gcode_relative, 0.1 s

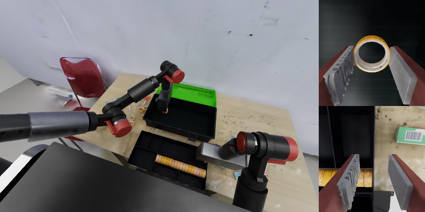R 318 -131 83, 14 0 -99, 0 -100 0, 29. L 555 134 48, 0 -1 -100, 100 0 0, 33. Base. Head 18 52. Camera 106 18 660, 59 20 -78, 30 -95 -1

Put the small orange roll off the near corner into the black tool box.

T1 G91 G1 X0.0 Y0.0 Z0.0 A0.0 B0.0 C0.0 S28.4
T2 G91 G1 X0.1 Y0.3 Z-1.1 A0.0 B0.0 C0.0 S0.0
